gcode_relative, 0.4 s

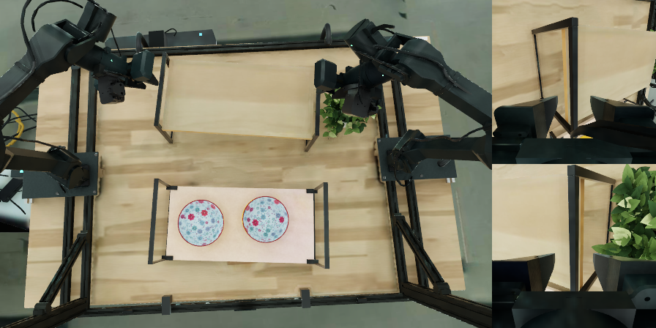R 145 -231 205, 6 49 -87, -11 -86 -49, 44. L 192 210 206, -7 -57 -82, -10 -81 58, 44. Camera -185 -20 1029, 19 0 -98, -5 -100 -1

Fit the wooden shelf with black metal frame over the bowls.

T1 G91 G1 X1.2 Y8.6 Z-13.9 A0.1 B-0.1 C-0.1 S37.8
T2 G91 G1 X-2.0 Y-11.0 Z-14.5 A-0.7 B-0.5 C-0.3 S37.9
